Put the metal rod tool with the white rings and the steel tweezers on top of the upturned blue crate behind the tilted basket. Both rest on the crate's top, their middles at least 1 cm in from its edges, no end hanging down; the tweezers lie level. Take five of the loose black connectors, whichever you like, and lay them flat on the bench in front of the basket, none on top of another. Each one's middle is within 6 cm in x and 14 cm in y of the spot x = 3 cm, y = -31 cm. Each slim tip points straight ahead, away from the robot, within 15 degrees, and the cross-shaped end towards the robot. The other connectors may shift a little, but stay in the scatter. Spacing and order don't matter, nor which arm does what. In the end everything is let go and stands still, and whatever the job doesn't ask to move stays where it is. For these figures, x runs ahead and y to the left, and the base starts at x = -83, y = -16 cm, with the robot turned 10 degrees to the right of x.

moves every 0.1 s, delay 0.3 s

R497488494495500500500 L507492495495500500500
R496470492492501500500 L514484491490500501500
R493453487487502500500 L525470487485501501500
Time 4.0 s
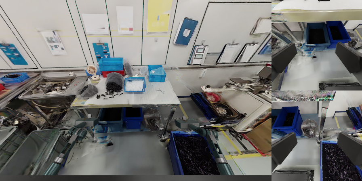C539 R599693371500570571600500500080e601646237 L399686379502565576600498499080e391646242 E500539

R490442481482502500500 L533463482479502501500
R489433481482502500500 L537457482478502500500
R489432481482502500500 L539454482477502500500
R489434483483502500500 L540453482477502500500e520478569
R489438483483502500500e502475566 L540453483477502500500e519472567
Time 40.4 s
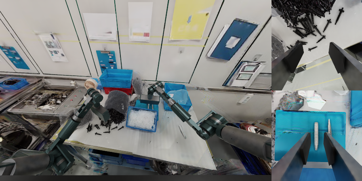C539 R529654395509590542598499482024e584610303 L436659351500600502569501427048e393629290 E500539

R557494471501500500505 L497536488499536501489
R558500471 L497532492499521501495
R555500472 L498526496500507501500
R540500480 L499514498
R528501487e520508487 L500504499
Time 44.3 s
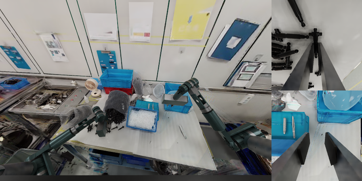C539 R566641375508590543598500482029e615618294 L436688345501600501508501400007e378631285 E500539

L501477502
L501494502
hold
hold
hold
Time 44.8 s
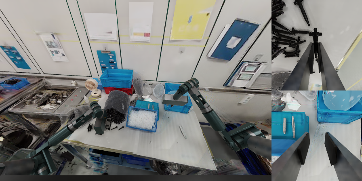C539 R566641375508590543598500482029e615618294 L436677346501600501507501400007e379629287 E500539

L512499496500508499494
L524498492500515499494
L541498487501525498494
L553497485501533497494
L559497483501536497494
L561497484501537497494
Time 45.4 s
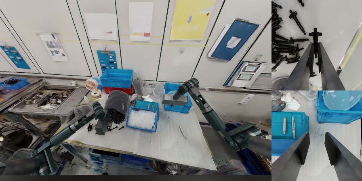C539 R566641375508590543598500482029e615618294 L448677341503600501479501402007e384629290 E500539

L562498485502537496494e542501506
L563499487503537496494e546503501
L565501486502537496494
L564501488503537497494
L563501490505537497494e546492503
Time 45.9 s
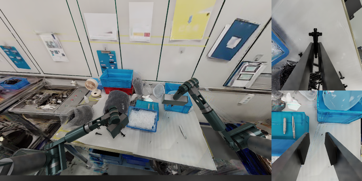C539 R566641375508590543598500482029e615618294 L481676332510600499421507439007e401626295 E500539

L563501491505537496494e549493497
L551514490503528497494
L535525494502520498494
L516525497501510500494e517507485
L503520499e512513480
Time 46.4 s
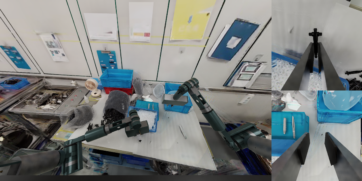C539 R566641375508590543598500482029e615618294 L511680327515599499401515497007e420624295 E500539

L501511496
L500503498
hold
hold
L500500500500500500515
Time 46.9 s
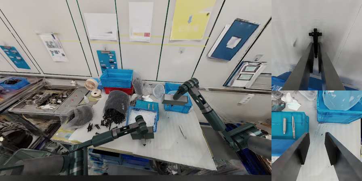C539 R566641375508590543598500482029e615618294 L513687326515599498401515503007e425625291 E500539

L500500501500500500515
L500487500500500500509
L499475500e506501496
L480473504499491500500e494508493
L462476505497482501500
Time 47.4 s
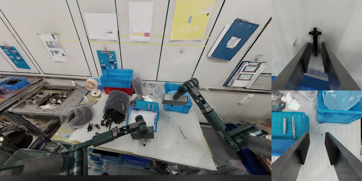C539 R566641375508590543598500482029e615618294 L512686326514599498401514502021e424626291 E500539

L446488509497477502500
L440497510497474502500
L437502509497473503500
L438501509498474503500
L437501509498474503500
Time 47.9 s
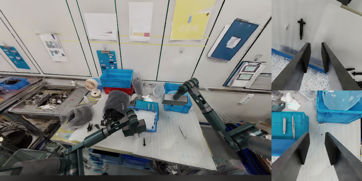C539 R566641375508590543598500482029e615618294 L492676330512599499405511470021e416630288 E500539

L437501508498473503500e465508490
L437501508498473503500e465506491
L436501510498473503500
L437501509499473503500
L437501509499474503500
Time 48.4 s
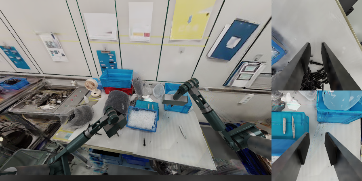C539 R566641375508590543598500482029e615618294 L459676336507600500431505428021e399636281 E500539

L441502508499475503505
L445503508500476503505
L463509505500484501500
L479514503500492501500
L491509501500497501500
